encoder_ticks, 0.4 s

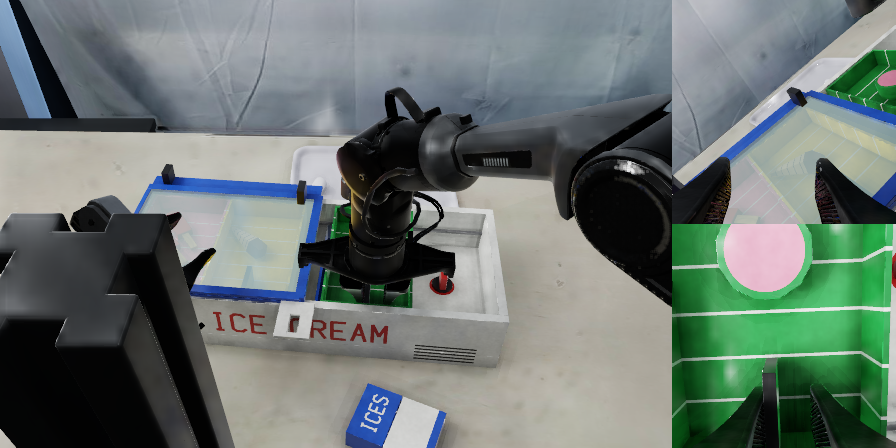R joints 40 108 -71 -7 50 48, 305 -78 75, 17 -1 -98, -7 -100 0, 22. L joints -34 87 -12 -4 -59 31, 295 123 162, 86 -47 -18, -49 -71 -50, 45. Camera -157 -48 592, 75 2 -66, 3 -100 0
2499,3279,1246,1967,2621,2591,22,1656,3037,1916,1998,1378,2398,45

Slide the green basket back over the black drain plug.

2411,3208,1349,1972,2575,2499,22,1656,3037,1916,1998,1378,2398,46
